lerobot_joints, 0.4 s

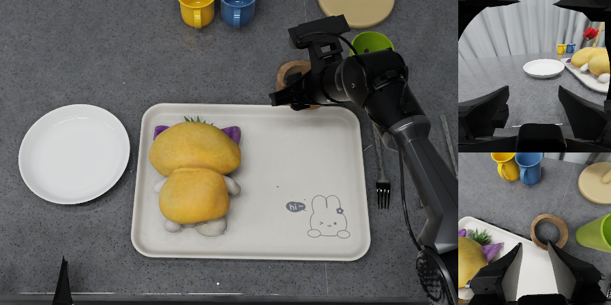R joints 20 108 -100 8 55 -2, 467 -128 88, 45 26 -85, 36 -93 -10, 46. L joints -2 -2 4 -4 10 9, 182 291 52, 98 0 -19, -3 -99 -13, 100. Camera 0 4 849, 42 -1 -91, -1 -100 1
{"right_j1.pos": 20.3, "right_j2.pos": 107.9, "right_j3.pos": -99.8, "right_j4.pos": 7.5, "right_j5.pos": 54.8, "right_j6.pos": -2.4, "right_grip.pos": 46, "left_j1.pos": -2.0, "left_j2.pos": -1.7, "left_j3.pos": 3.9, "left_j4.pos": -3.9, "left_j5.pos": 10.1, "left_j6.pos": 9.1, "left_grip.pos": 100}

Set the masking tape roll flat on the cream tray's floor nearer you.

{"right_j1.pos": 20.5, "right_j2.pos": 111.9, "right_j3.pos": -103.7, "right_j4.pos": 7.5, "right_j5.pos": 54.5, "right_j6.pos": -2.4, "right_grip.pos": 46, "left_j1.pos": -2.0, "left_j2.pos": -1.7, "left_j3.pos": 3.9, "left_j4.pos": -3.9, "left_j5.pos": 10.1, "left_j6.pos": 9.1, "left_grip.pos": 100}
